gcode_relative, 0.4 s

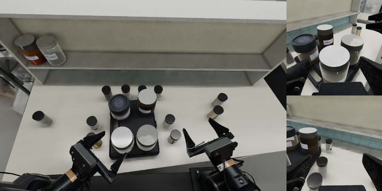R 174 -248 193, 94 28 -19, 31 -94 12, 100. L 123 62 188, 68 -66 -32, -69 -72 1, 100. Camera 14 -21 694, 51 -5 -86, -5 -100 3

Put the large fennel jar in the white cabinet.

T2 G91 G1 X16.2 Y-16.5 Z-23.0 A-0.1 B0.0 C0.0 S99.6
